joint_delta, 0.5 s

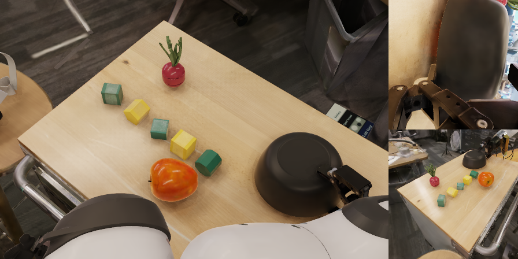R joints -41 52 1 -73 57 90 -41, 638 -244 47, 30 85 -42, 14 40 91, 85. Camera 193 -304 793, 44 35 -83, 62 -78 0

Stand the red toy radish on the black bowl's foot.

R476478488519487460525500
